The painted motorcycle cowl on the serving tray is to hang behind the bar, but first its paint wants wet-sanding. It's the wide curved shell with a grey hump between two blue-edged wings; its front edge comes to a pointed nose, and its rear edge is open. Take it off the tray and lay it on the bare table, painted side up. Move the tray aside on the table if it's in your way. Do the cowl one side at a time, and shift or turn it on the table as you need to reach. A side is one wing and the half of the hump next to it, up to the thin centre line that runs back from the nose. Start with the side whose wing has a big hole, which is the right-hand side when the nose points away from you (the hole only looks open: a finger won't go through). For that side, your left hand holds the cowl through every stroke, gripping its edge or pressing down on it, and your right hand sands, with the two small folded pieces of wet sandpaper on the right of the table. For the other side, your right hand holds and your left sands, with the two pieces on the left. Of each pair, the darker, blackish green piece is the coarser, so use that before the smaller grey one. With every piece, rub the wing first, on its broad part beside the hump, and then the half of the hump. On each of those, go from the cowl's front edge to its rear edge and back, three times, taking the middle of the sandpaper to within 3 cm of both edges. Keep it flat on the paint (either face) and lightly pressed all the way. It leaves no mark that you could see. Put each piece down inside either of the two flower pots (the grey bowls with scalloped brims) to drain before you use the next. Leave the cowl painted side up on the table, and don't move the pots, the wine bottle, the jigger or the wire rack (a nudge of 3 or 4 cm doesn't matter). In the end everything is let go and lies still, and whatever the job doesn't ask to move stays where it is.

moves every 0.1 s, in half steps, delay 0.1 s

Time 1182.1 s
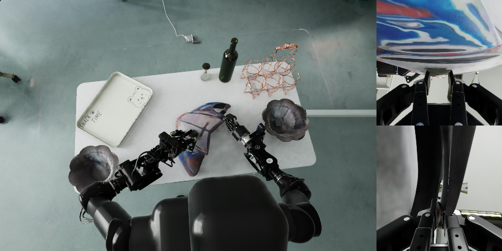C572 R546778352443519580494402519010e604731252 L510769322562547563576485437033e420719246

R503520492 L500500500500500500490
R503518492 L498502504
R503518492
R503520492 L489502507
R503520492 L492502505
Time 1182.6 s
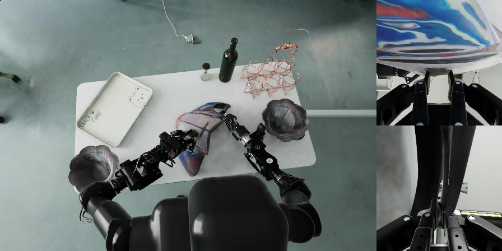C572 R546778352443519580494402519010e604731252 L510769322562547563576486436033e421719247

R505518492 L492500505
R503518492 L494500505
R503518492 L498500504500498500490e500502498
R503518492 L502500500498494498490e504508496
R503518492 L506502497498492498490e506510495
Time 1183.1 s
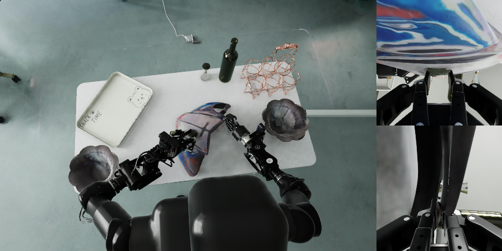C572 R546778352443519580494402518010e604731252 L509769323561547563576485437033e420719247

R503518492 L506500497e504506498
R503518492 L506500497
R503520492 L504502496
R503520492 L504502496
R505518492 L504502496
R503518492 L504502496
R503518492 L504502496
R503518492 L504502496
R503518492 L504502496
R503518492 L504502496
R503518492 L504502496
R503518492 L504502496
R503518492 L504502496
R503518492 L504502496
R503518492 L511500493496504496490
R503518492 L515498489495506492490
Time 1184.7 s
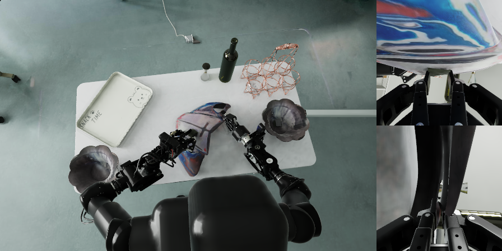C572 R546778352443519580494402519010e604731252 L509769323560547565578484440033e421720246

R503518492 L519496486498508496490
R503518492 L523496484502506502490
R503518492 L528496480503508506490
R503518492 L532496479503508506490
R503518492 L530496480504508504490
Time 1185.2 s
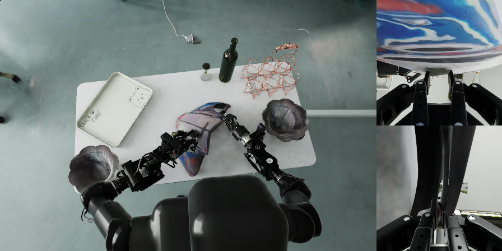C572 R546778352443519580494402518010e604731252 L512769321561547564577486437033e422720247

R503518492 L532496479504508504490
R503518492 L500500500500500500490
R503518492 L500500500500500500490
R503518492 L494502501
R503520492 L496502500
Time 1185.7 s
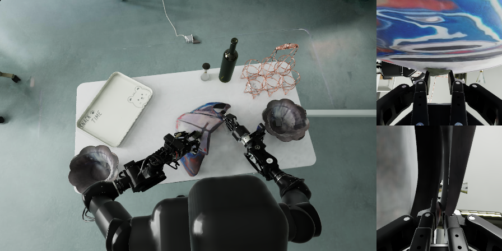C572 R546778352443519580494402518010e604731252 L514768320561547564576488436033e422720247

R503518492
R503518492
R503518492 Le500500500
R503520492 L500502498e502502500
R503520492 L502504498e502502500
R503518492 L502502498e502502500
R503518492 L502502498
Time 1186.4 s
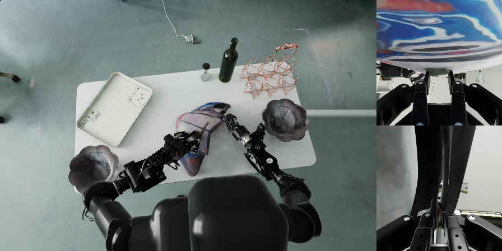C572 R546778352443519580494402518010e604731252 L513768320560547564576489436033e422720247

R503518492 L502502498
R503518492 L502502498
R503518492 L502502498
R503518492 L502502498
R503520492 L502502498
R503518492 L502502498
R503518492 L502502498
R503518492 L502502498
R503518492 L502502498
R503520492 L502502498
R503518492 L502502498
R503518492 L502502498
R503518492 L506502495498502498490
R503518492 L513500493496504496490
R503520492 L517498489498504498490
R503518492 L523498486502506502490
R503518492 L530498482504506502490
R503518492 L532498479504508502490
R503518492 L530498478504508502490
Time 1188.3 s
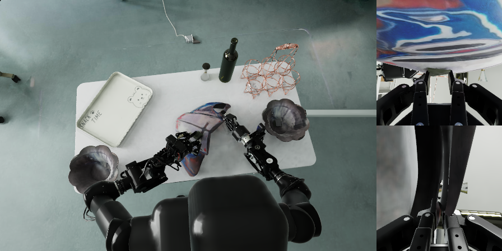C572 R546778352443519580494402518010e604731252 L515768319560547565575492435033e423721248

R503518492 L530498480502508502490
R503518492 L530498480500508502490
R503520492 L530498478500508504490
R503518492 L530500478500508504490
R503518492 L530500480500508504490
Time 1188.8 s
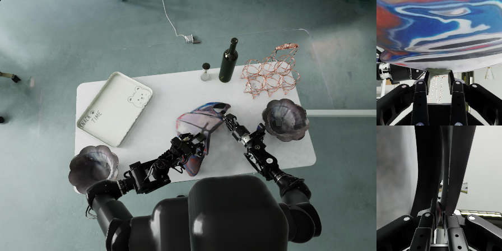C572 R546778352443519580494402518010e604731252 L519767317561548564573498432033e425722249

R503518492 L523500484500506504490
R503518492 L500500500500500500490
R503518492 L500500500500500500490
R503518492 L485502509
R503518492 L491500507
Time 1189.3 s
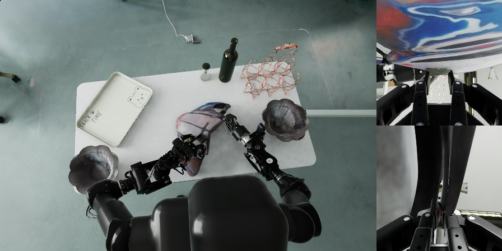C572 R546778352443519580494402518010e604731252 L520768316561548563572499431033e425722249

R503518492 L493500507
R503520492 L496500506
R503520492 L496500506
R503518492 L498500506e502502500
R503518492 L502502502502496500490e506506499
R503518492 L506502500e506508497
R503518492 L506504497e504506496
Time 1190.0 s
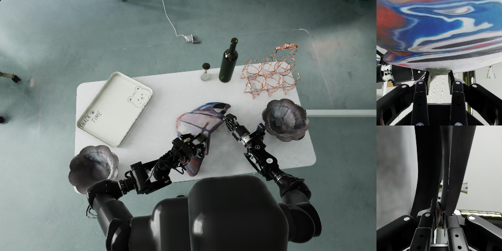C572 R546778352443519580494402518010e604731252 L520767317560548564573500432033e425722249

R503520492 L504504494
R503518492 L504504494
R503518492 L504504496
R503518492 L504504496
R503518492 L502504494
R503518492 L502504494
R503518492 L502504494
R503518492 L502504494
R503518492 L502504494
R503518492 L502504494
R503518492 L502504494
R503518492 L502504494
R503518492 L502504494
R503518492 L509502493496504496490
R503518492 L513502489493506493490
R503518492 L517500485496506498490
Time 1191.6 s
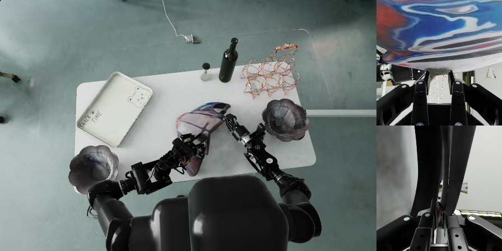C572 R546778352443519580494402518010e604731252 L520767317560548564573498432033e426722249

R503518492 L521500484500506504490
R503518492 L522500482500506504490
R503518492 L526500480505506512490
R503518492 L526504482510504523490
R503518492 L526504480508504519490
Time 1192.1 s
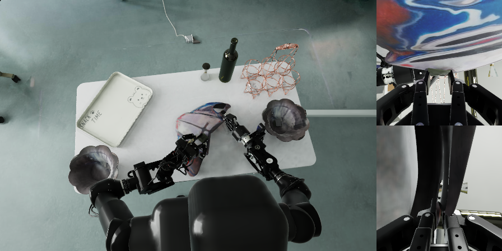C572 R546778352443519580494402518010e604731252 L522767316557550565573507432033e428723250

R503518492 L520506482501504508490
R503518492 L513510485
R503518492 L511510487
R503518492 L509510487
R503518492 L507508487
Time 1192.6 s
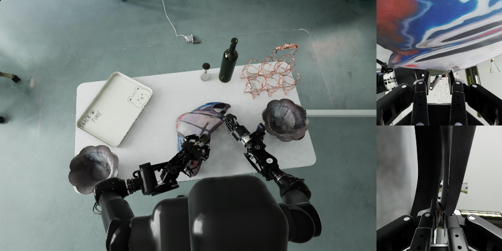C572 R546778352443519580494402518010e604731252 L524767316554551567572514432033e431724252

R503518492 L507506489
R503518492 L507506491
R503518492 L507506491
R503518492 L505506490
R503518492 L505506490
R503518492 L507506491
R503518492 L507506491
R503518492 L505506490
R503518492 L505506490
R503518492 L507506491
R503518492 L497506494496502498490
R503518492 L486504497497500494490
R503518492 L480504502495498490490
R503518492 L477506506493496489490
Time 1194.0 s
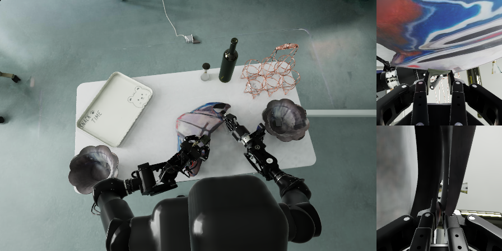C572 R546778352443519580494402519010e604731252 L523767315556550566572510431033e429723251

R505520492 L475506512495494492490
R505520492 L475506512497494492490
R505518492 L475506512496496496490
R505518492 L475506512496496498490
R505518492 L475508514496494498490
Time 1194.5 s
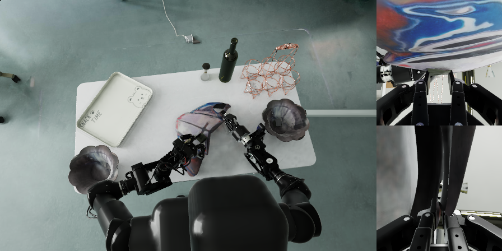C572 R546778352443519580494402519010e604731252 L519767317559548565574501433033e426722249

R505518492 L473508514494494498490
R505518492 L475508514494494498490
R505518492 L475508514494494496490
R505518492 L475508512495494494490
R505518492 L475508512496496496490
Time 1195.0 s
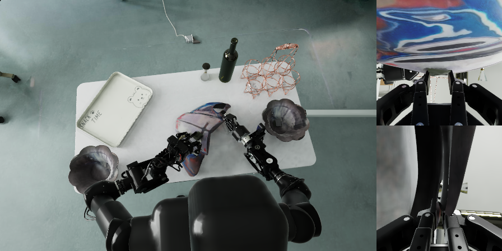C572 R546778352443519580494402519010e604731252 L514768320558548565576494436033e423721248

R505518492 L475508512496496496490
R505518492 L475508514496494496490
R505518492 L475510512496494496490
R505518492 L477510510496496496490
R505518492 L477510510496494496490
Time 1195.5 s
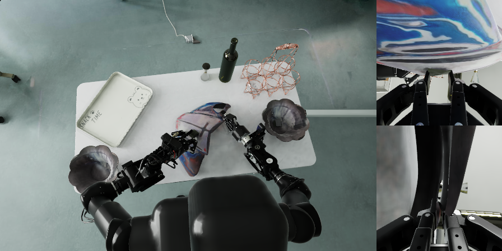C572 R546778352443519580494402519010e604731252 L510769322559547565578488438033e421720246

R505518492 L475510512497494494490
R505518492 L477510510497496494490
R505518492 L475510512496494496490
R505520492 L477510510498494498490
R505518492 L477510510498494498490
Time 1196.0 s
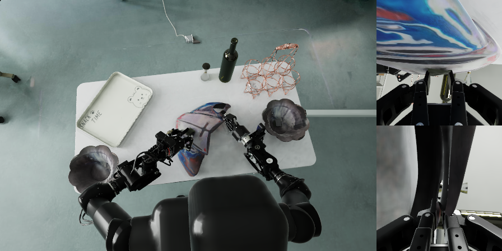C572 R546778352443519580494402519010e604731252 L505770325559546567579482442033e420719245

R505518492 L477510510498494496490
R505518492 L477512510500494496490
R505518492 L479512508500494496490
R505518492 L479512508498494496490
R505518492 L477512508497494494490
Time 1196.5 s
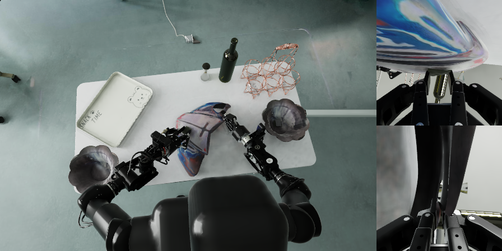C572 R546778352443519580494402519010e604731252 L501771327558543569581479445033e420720243

R505518492 L477514510497494494490
R505518492 L477514510497494492490
R505518492 L479514508497494490490
R505518492 L479514506495494488490
R505518492 L481514506493494485490
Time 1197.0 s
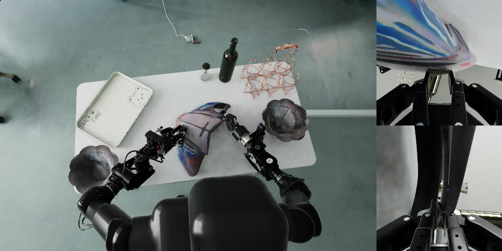C572 R546778352443519580494402519010e604731252 L496773330559539571581470449033e420720242

R505518492 L481516508491494483490
R505518492 L483514509491494483490
R505518492 L485514507493496483490
R505518492 L486514505493496485490
R505518492 L492510503493496489490
